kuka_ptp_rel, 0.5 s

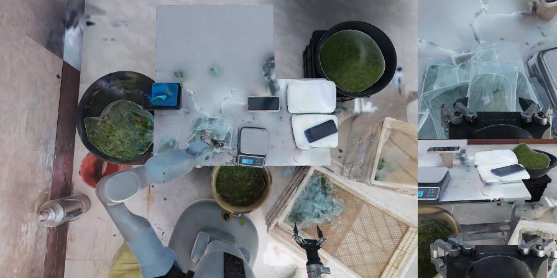R joints -111 77 73 136 18 -33 -38, 297 -336 133, 78 20 -59, 26 -97 1, 104. L joints 128 45 -69 -99 -144 15 -29, 547 224 70, 38 -12 -92, -2 -99 13, 89. Camera 420 199 1253, 9 5 -99, 35 -94 -1

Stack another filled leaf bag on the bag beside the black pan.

L: PTP_REL {A1 0.02, A2 0.11, A3 -0.06, A4 0.02, A5 -0.07, A6 -0.02, A7 -0.19}
L: GRIP(64.0)
